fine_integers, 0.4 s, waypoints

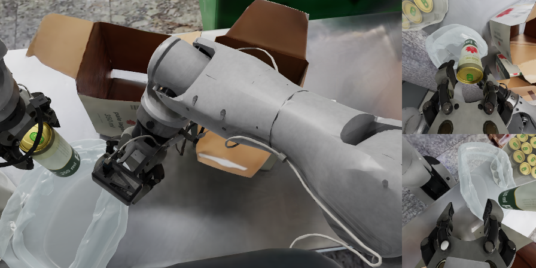R 354 130 230, -47 56 -68, 66 73 15, 70. L 422 235 324, 1 0 -100, 74 -67 0, 61. Camera 180 7 912, 35 -4 -94, -12 -99 0
35433,12959,23042,-7826,-22488,-5376,7048,42238,23450,32406,-28732,-12693,-132,6102

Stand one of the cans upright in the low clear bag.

35306,13514,21847,-6845,-22934,-4642,7014,42225,23623,32374,-28608,-12799,-86,3204
